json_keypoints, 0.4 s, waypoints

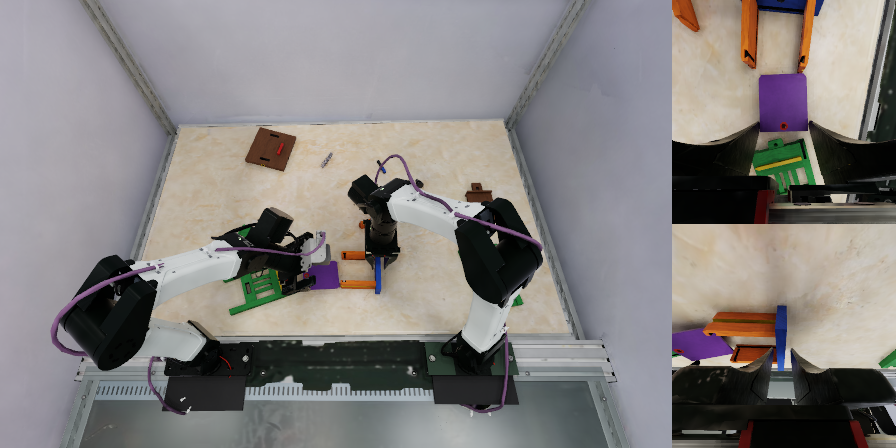R 227 -105 46, -1 1 -100, -3 -100 -1, 26. L 201 77 43, 6 -66 -75, -100 -8 -1, 77. Camera -108 -19 862, 48 3 -88, 0 -100 -3
{"right": {"points": [228.0, -106.9, 166.3, 227.8, -82.1, 46.6, 226.6, -128.5, 46.0]}, "left": {"points": [193.8, 156.3, 132.5, 152.8, 72.8, 42.4, 249.7, 80.8, 43.3]}}

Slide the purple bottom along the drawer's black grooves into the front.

{"right": {"points": [226.7, -108.6, 182.3, 227.0, -84.5, 62.5, 226.1, -131.3, 62.2]}, "left": {"points": [193.8, 156.3, 132.5, 158.7, 73.3, 42.5, 243.7, 80.4, 43.2]}}
